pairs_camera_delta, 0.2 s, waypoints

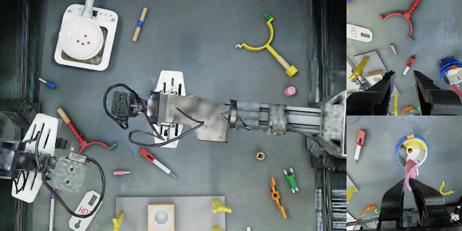R 5 -12 683, 3 -2 100, 10 -100 -2, 6. L -222 82 611, 25 14 96, 28 -96 7, 24. Camera 849, 0 -7 -100

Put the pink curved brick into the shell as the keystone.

R: position x=-18 y=+10 z=+13 rotation rx=+0.6 ry=-2.1 rz=-9.9 grip=-6 | L: position x=+0 y=+0 z=+0 rotation rx=+0.0 ry=-0.1 rz=+0.0 grip=+1
